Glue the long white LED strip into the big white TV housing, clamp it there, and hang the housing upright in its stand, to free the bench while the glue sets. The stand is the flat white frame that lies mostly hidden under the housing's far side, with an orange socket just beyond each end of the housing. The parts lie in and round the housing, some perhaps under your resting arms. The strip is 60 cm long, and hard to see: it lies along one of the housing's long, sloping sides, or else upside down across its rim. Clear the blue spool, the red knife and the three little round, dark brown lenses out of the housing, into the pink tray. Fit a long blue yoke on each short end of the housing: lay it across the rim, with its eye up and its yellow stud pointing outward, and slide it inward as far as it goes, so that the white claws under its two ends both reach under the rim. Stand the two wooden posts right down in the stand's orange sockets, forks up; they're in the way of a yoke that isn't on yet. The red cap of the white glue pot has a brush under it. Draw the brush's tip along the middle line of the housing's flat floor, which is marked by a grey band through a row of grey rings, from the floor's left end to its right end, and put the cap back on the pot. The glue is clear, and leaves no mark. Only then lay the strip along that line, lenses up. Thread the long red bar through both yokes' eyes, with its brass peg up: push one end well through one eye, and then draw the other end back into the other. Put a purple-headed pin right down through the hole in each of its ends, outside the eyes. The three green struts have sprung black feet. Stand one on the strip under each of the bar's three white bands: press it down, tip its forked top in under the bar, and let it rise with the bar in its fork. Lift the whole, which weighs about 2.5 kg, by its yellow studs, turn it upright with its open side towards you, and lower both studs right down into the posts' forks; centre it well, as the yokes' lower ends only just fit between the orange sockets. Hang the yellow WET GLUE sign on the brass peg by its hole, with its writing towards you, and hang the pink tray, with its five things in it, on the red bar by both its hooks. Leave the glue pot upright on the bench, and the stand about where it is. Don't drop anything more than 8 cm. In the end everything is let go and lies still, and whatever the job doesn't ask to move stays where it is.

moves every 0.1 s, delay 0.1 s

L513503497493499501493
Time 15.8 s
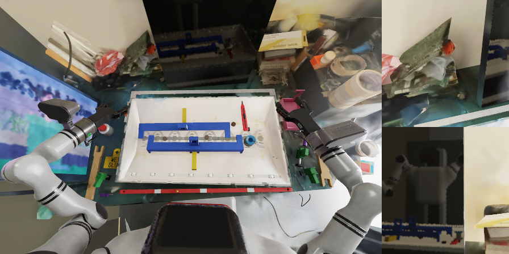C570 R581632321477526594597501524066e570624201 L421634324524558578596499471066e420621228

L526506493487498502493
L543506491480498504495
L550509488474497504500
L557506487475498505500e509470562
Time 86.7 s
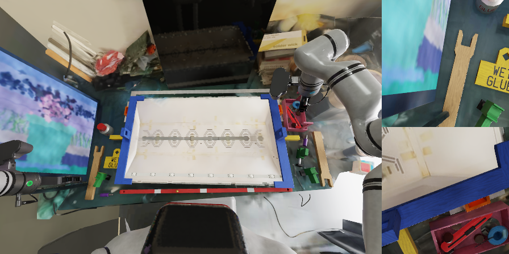C570 R603646323539592505536480591028e584568268 L381646250498600502598502518056e380569197

R490484495510523513500 L484524474499514498500
R490494493511525513500 L489518481499509499500e508512486
R489500485511526513500 L495509491499504500500e504509494
R487500479511525514500 L499503497
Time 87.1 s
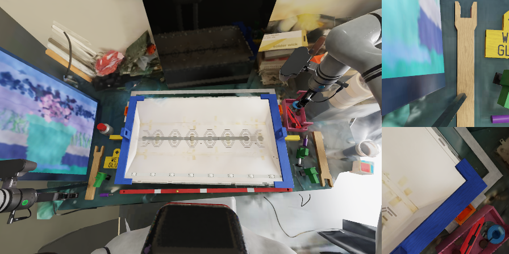C570 R597639321522597511573476564028e594565261 L374655240500600500600500498056e384573189

R487500471511525514500
R487500467511526513500e535519460
R487501464510525513500e530521457
R487503462510524513500
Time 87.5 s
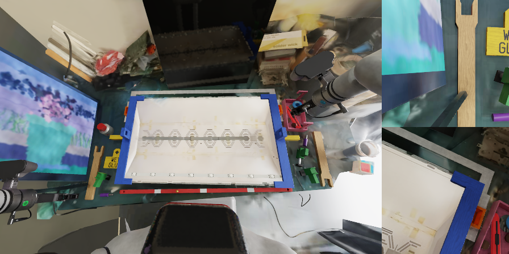C570 R589639309508597522595486528028e607571247 L374655240500600500600500499056e384574189

R488503465508521511500
R489502470507518509500
R491501479506513507500
R494501484504509505500
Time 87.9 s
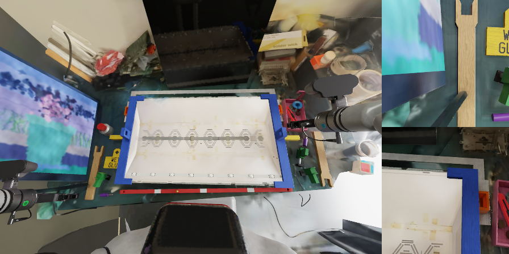C570 R585639299502595531600497503028e613576234 L374655240500600500600500499056e384574189

R497501492502505503500
R499501498
R499500501
hold
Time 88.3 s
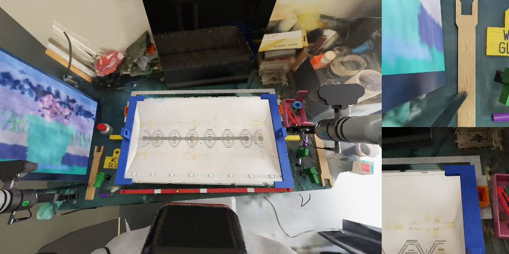C570 R584639296501594533600501497028e615578229 L374655240500600500600500499056e384575189

hold
L500512501
L500524502
L501537503
L501543505
L502541505
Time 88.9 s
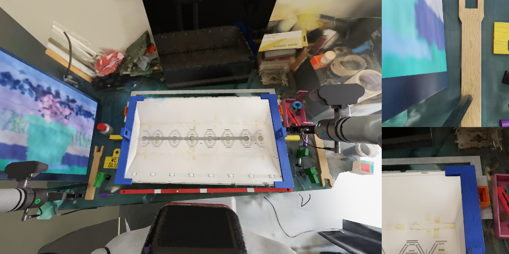C570 R584639296500594533600501497028e614578229 L374669241499600499600501499056e385581190

L502535505
L501530503
L501527502
L501522501
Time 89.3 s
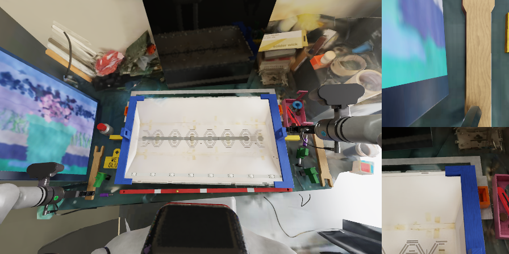C570 R584639296500594534600501497028e614578229 L374681242499600499600501499056e387588191

L502519501
L501511501501500499460
L501504501500500499460
L500500501500500500460
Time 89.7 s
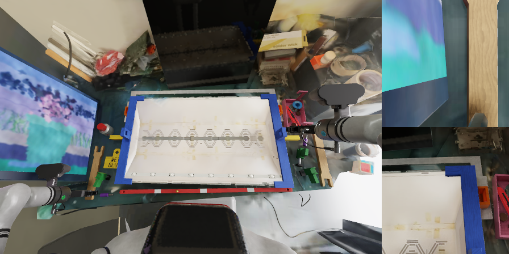C570 R584639296500594534600501497028e614578229 L375686242500600500600500499038e389591192

L500500500500500500470
L500500499500500500470
L499500499500500500469
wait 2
R498499501503493501512 L500485500
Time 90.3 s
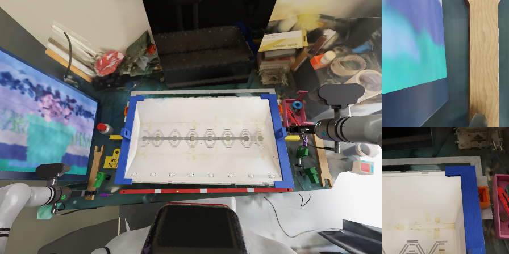C570 R584639296500594534600501497028e615578228 L375686242500600500600500499032e388591192

R495499502507487501512 L500470500
R493501501510481502509 L501455501500502499490
R491501501513475503500 L505447501500504497490
R489501499515475503500 L514446509501506496490
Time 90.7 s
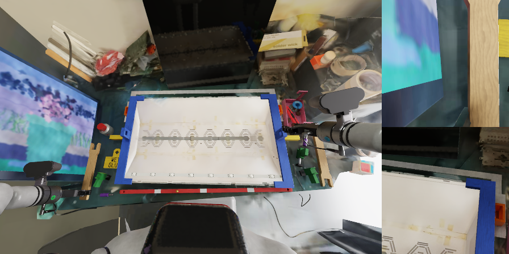C570 R580638298487588546596500527040e615582217 L376670244503600501600497497032e385584192

R487501496516476503500 L522449515501507496490
R483501494518476502500 L535456524501510495490
R482500493519478501500 L543461530501512495490
R479500490519479500500 L553471530500517495490e490499541
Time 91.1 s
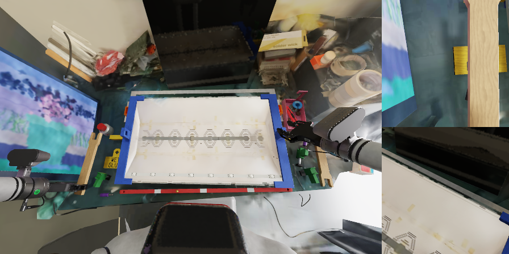C570 R573637297467574559579487560040e611591199 L390652252511599501598489485032e381576200

R477499490520479499500 L557479527499520496490e493504548
R476499489521479499500 L563488524498522496490
R476499489521480499500 L564492524498523497490
R475499489521480499500 L565495524497523498490
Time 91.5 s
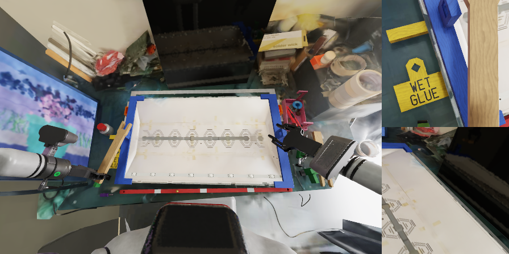C570 R563636293449556565553461575040e601600188 L414646261515599494589483459032e381577221

R474499488521479498500 L567496523497523498490
R474499488521479498500 L568497523497524497490
R474499489521479498500 L569498522497524497490
R472500490522478498500 L569498522497523497490
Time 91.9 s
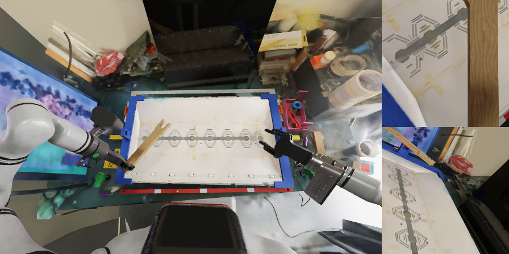C570 R555636289434541563529437572040e594607187 L437646268515598484574479437032e389580246

R471500491522477498500 L569499521497523497490
R470504496521478498500 L568499519497523497490
R469507501522478497500 L567500518497523497490
R470512509519481498500 L558500515497520498490
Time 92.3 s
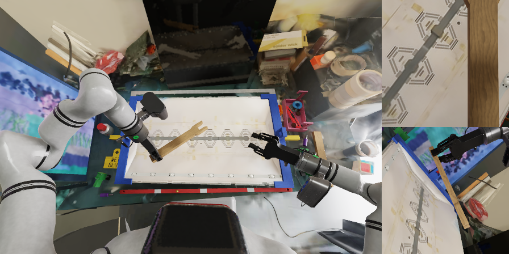C570 R542638287416526548501413549040e592613199 L467646278511596474547472416032e414580269

R471515516516484499500 L551500512498516498490e555487522
R477514516511489499500 L538500508499512499490e541487513
R482511514508492499500 L528499506499509499490
R491506507504495500500 L514500503499505499490
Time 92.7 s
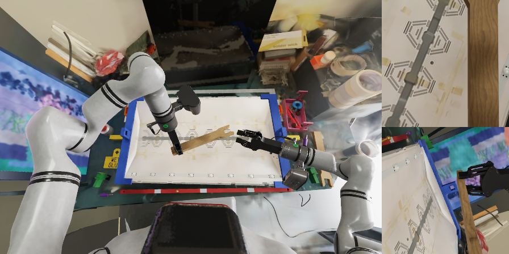C570 R534644293409520537492405531040e590616213 L482646282508595470530469410032e432576276

R496502501 L505500501
hold
hold
hold
